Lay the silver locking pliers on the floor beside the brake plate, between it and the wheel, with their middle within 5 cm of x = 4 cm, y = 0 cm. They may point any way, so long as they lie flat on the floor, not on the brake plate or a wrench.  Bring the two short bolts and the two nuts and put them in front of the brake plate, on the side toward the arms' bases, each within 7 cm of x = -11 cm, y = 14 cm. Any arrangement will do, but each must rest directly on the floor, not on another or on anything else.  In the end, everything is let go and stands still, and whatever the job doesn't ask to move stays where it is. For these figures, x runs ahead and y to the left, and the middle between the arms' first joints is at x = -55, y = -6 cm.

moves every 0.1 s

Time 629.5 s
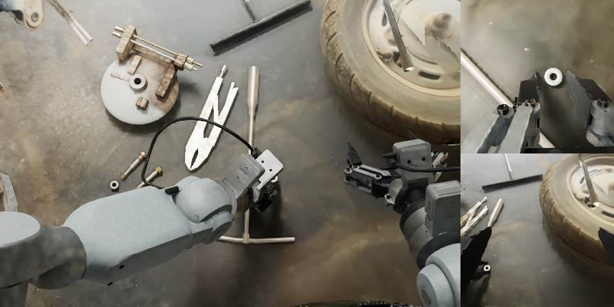C574 R557742329485557580598502517093e593686182 L521808329541583537566501425026e433682268

L500500499500500500474
L500500499500500500474
L500500500500500500482
L500500501501500500487
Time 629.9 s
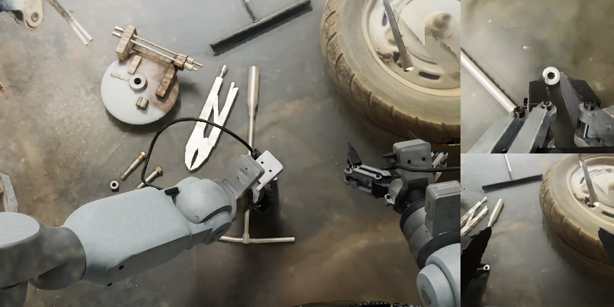C574 R557742329485557580598502517093e593686182 L521808329541583537566501425014e433682268

L500500501501500500487
L500500500500500500487
L498487500
L495473500
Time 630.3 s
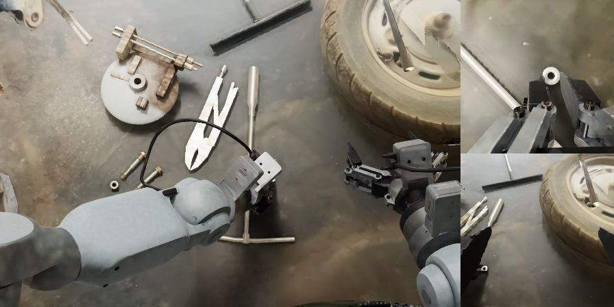C574 R557742329485557580598502517093e593686182 L519806328540584537566501425014e430681268

L485471502
L478478499
L468486496
L480490498
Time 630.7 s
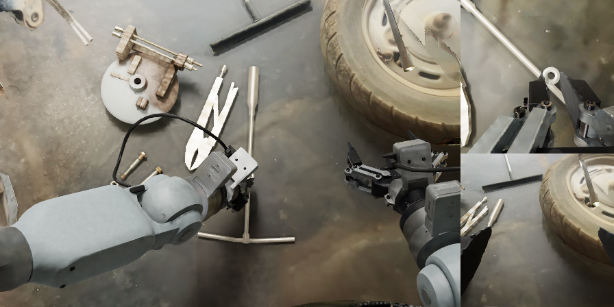C574 R557742329485557580598502517093e593686182 L509798328540584537567501426014e418676267

L481493498e481495491
L475495497e478495489
L462497497
L478497498
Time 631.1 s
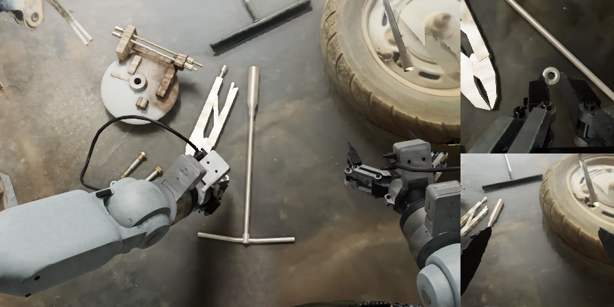C574 R557742329485557580598502517093e593686182 L497797326540584537567501425014e409673263

L480497498
L474498497
L461500497
L476499498
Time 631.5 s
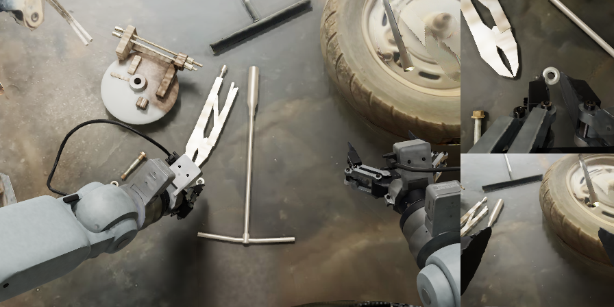C574 R557742329485557580598502517093e593686182 L486797324540584537567501425014e403669260

L478499498
L474499498
L461502498e483493486
L474502499e489497488
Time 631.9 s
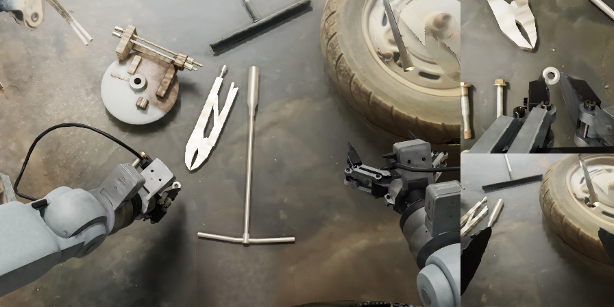C574 R557742329485557580598502517093e593686182 L475797322541584537566501425014e397666256

L475502499
L472502499
L460504499
L473504499
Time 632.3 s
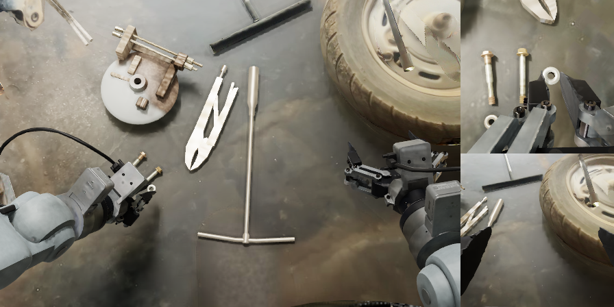C574 R557742329485557580598502517093e593686182 L463798321541583537566501425014e393664253

L477507498
L479508497
L473510497
L478509498
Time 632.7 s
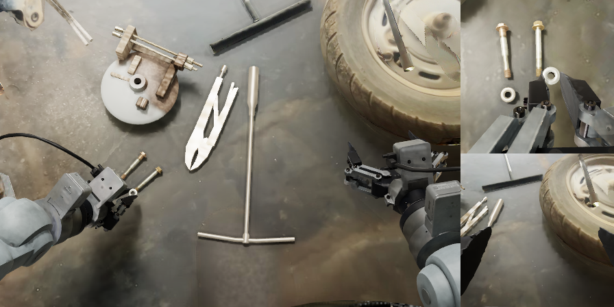C574 R557742329485557580598502517093e593686182 L455801320541583537566501425014e392664251

L486506499
L491508499
L496509499
L498510499e505509496
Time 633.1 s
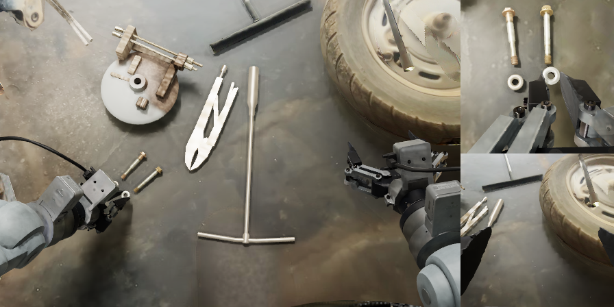C574 R557742329485557580598502517093e593686182 L452803320541583537566501425014e393665251

L498509499e505508496
L497508501
L498507502
L498506502
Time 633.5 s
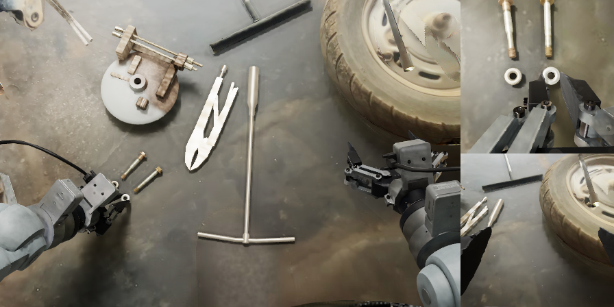C574 R557742329485557580598502517093e593686182 L451807319541583537566501425014e395667250

L499503502
hold
hold
hold
L501499501501500499519
